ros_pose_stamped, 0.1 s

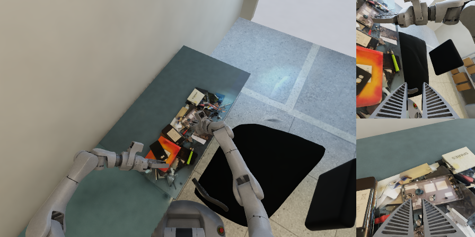R 742 -54 50, 53 39 -76, 58 -82 -1, 19. L 425 99 185, 10 -83 -55, -53 -52 67, 31. Camera 73 11 1279, 50 2 -87, 1 -100 -1
right_pose: {position: {x: 0.7421, y: -0.0536, z: 0.0500}, orientation: {x: -0.894, y: -0.282, z: -0.330, w: 0.112}}
right_gripper: {position: 0.0187}
left_pose: {position: {x: 0.4249, y: 0.0992, z: 0.1853}, orientation: {x: 0.852, y: -0.222, z: 0.176, w: 0.439}}
left_gripper: {position: 0.0307}

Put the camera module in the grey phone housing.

right_pose: {position: {x: 0.7385, y: -0.0683, z: 0.0457}, orientation: {x: -0.872, y: -0.330, z: -0.339, w: 0.128}}
right_gripper: {position: 0.0199}
left_pose: {position: {x: 0.4247, y: 0.0990, z: 0.1851}, orientation: {x: 0.852, y: -0.222, z: 0.177, w: 0.440}}
left_gripper: {position: 0.0317}
